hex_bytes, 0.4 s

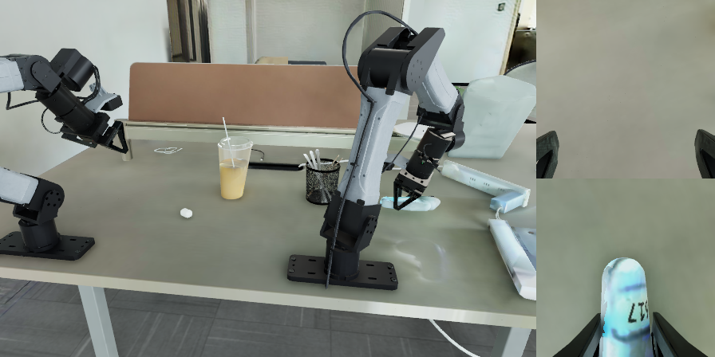R 321 420 822, -27 95 16, 51 0 86, 34. L -386 286 860, 26 79 55, 90 0 -43, 97. Camera 454, 0 40 92, 100 0 0

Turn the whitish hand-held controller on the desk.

7ED7FE82B7FD803808BA8800800800800800800001
